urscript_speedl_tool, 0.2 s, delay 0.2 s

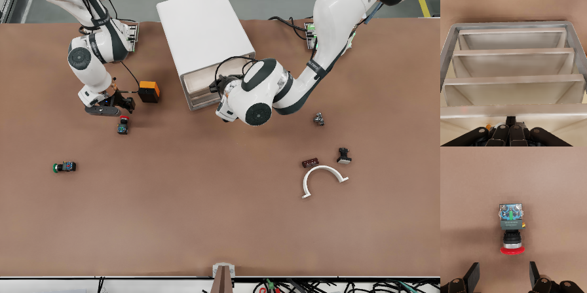R -431 993 525, 1 100 1, -100 0 7, 67. L -12 824 567, -28 61 74, -94 -2 -35, 0. Camera 1062, -2 94 34, 100 2 0

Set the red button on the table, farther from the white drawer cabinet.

speedl(in_tool([0.063, 0.008, 0.089, 0.00, 0.00, 0.00]), a=5) # right
rq_move(61) # right
speedl(in_tool([0.125, 0.000, -0.115, 0.00, 0.55, 0.00]), a=5) # left
rq_move(255) # left
